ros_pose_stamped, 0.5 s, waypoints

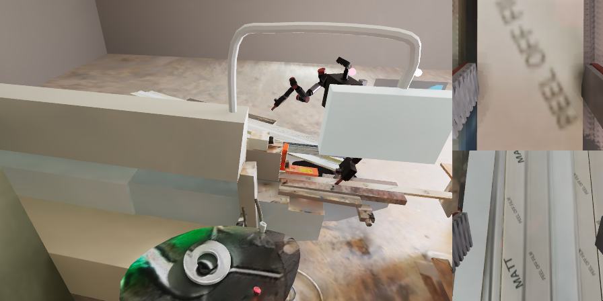R 526 -186 340, 41 -38 -83, -69 -72 -1, 70. L 407 809 256, 39 -15 -91, -35 -94 0, 58. Camera 1347 2086 1412, -13 -83 -55, -99 16 0
right_pose: {position: {x: 0.5260, y: -0.1860, z: 0.3401}, orientation: {x: 0.887, y: -0.356, z: 0.276, w: 0.106}}
right_gripper: {position: 0.0699}
left_pose: {position: {x: 0.4072, y: 0.8092, z: 0.2563}, orientation: {x: 0.962, y: -0.171, z: 0.208, w: 0.039}}
left_gripper: {position: 0.0579}

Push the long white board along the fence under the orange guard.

right_pose: {position: {x: 0.5263, y: -0.1860, z: 0.3404}, orientation: {x: 0.886, y: -0.356, z: 0.276, w: 0.106}}
right_gripper: {position: 0.0700}
left_pose: {position: {x: 0.4378, y: 0.7986, z: 0.2576}, orientation: {x: 0.960, y: -0.170, z: 0.219, w: 0.043}}
left_gripper: {position: 0.0175}
